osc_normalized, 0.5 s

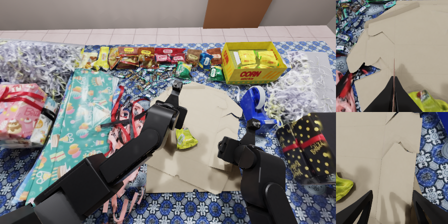R 368 -181 59, 49 5 -87, -27 -94 -20, 60. L 494 2 86, 57 -23 -79, -37 -93 0, 2. Base. Camera 220 24 558, 50 0 -87, 0 -100 0

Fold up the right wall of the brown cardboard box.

[0.019, 0.026, 0.073, 0.088, -0.054, 0.060, -0.19, 0.000, 0.000, 0.000, 0.000, 0.000, 0.000, 1.00, 0.000, 0.000, 0.000]
